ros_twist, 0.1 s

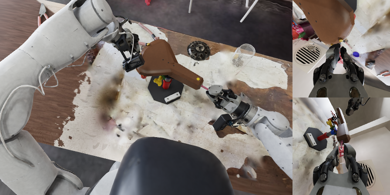R 456 -161 217, 38 92 -4, 40 -12 91, 16. L 546 158 270, 28 -37 -88, -40 79 -46, 0. Camera 159 27 868, 31 7 -95, 22 -98 0

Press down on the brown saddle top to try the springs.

right_twist: {linear: {x: -0.003, y: -0.015, z: 0.002}, angular: {x: 0.00, y: 0.00, z: 0.00}}
right_gripper: {position: 0.017}
left_twist: {linear: {x: 0.000, y: 0.000, z: 0.000}, angular: {x: 0.00, y: 0.00, z: 0.00}}
left_gripper: {position: 0.000}
